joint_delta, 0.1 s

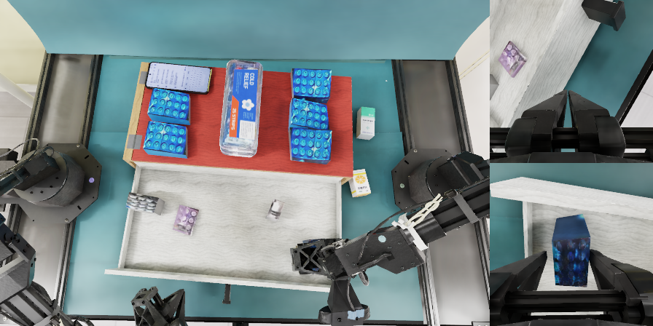R joints 29 7 28 0 54 -66, -167 -169 64, 0 1 -100, -9 100 1, 49. L joints -57 33 3 39 79 -93, -255 143 48, 60 -34 -73, -78 -45 -43, 0. Camera -163 5 806, 28 0 -96, 2 -100 1

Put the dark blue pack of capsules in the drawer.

R501496501501503501502
